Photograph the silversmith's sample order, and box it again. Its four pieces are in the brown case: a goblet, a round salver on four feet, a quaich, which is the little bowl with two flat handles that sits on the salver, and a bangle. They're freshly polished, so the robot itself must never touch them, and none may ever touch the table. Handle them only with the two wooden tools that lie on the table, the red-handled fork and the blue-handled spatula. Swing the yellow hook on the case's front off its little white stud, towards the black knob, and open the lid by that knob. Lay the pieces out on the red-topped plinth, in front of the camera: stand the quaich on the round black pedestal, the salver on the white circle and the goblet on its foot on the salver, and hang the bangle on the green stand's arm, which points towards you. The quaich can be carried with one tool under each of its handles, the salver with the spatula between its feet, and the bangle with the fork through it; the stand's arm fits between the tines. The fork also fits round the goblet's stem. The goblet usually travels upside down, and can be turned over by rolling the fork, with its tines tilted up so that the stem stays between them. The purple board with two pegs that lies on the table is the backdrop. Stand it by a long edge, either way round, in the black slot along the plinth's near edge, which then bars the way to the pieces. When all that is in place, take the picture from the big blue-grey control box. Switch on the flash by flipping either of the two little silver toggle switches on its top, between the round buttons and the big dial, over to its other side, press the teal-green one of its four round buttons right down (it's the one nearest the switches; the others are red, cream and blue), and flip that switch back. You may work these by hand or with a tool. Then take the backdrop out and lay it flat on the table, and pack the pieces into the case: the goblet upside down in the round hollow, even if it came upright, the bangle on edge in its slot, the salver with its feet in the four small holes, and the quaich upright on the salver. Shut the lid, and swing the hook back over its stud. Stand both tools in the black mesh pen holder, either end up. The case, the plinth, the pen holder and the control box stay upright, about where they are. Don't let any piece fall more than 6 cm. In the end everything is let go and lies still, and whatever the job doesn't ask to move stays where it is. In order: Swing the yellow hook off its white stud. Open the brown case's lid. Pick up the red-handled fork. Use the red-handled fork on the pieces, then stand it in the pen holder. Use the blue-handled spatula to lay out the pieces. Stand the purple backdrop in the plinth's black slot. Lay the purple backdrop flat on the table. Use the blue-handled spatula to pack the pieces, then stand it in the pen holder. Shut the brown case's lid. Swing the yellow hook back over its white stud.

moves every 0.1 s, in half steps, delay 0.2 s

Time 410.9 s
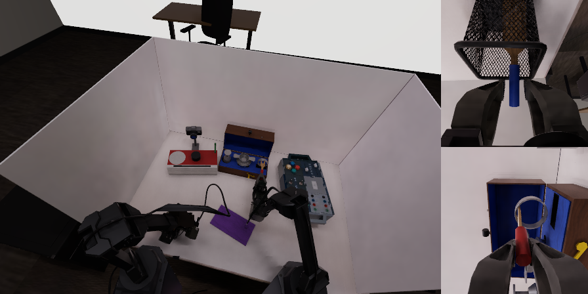C551 R558710374524503597501600496014 L437718313437575521529498596025

R501506499 L547432495501486493500
L530448512504474484500
L514464522507466479500
L499476530508462477540
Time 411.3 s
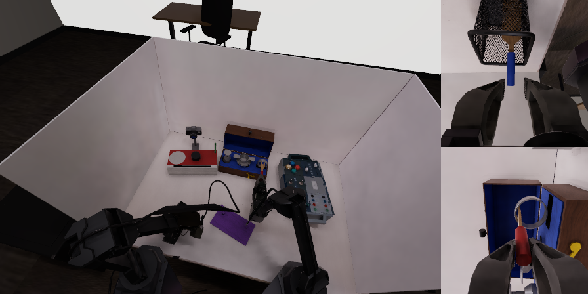C551 R558712374524503597501600496014 L444707310436575517522497597025

L493478533508462477540
L491480533510462479530
L489480534510462479511
L489478537511462480500
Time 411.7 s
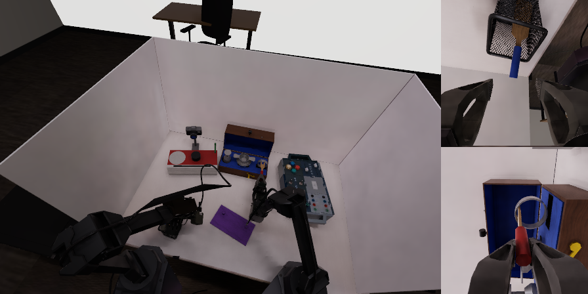C551 R558712374524503597501600497014 L442705313441581506501493600062

L488478538511462480500
L486476540512464481500
L485476541514462480500
L484474543514462480500
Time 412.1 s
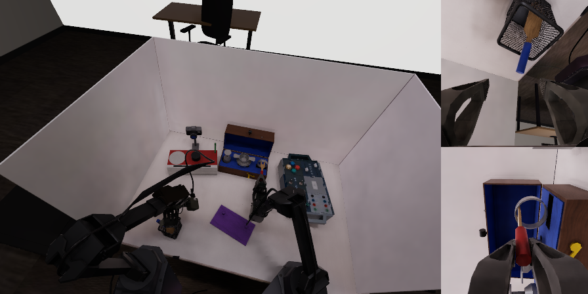C551 R558712374524503597501600497014 L439703317449586496476491597068

L481472546515462481500
L480470547515462481500
L478470548515464481500
L475472548515464481500
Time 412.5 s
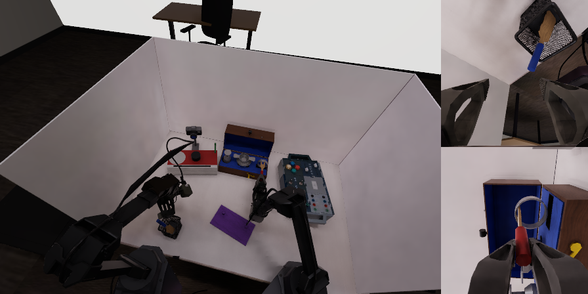C551 R558712374524503597501600497014 L436700322459591490454489588068

L474476550514464483500
L471472553517464483500
L470472554517464483500
L467468557520464483500
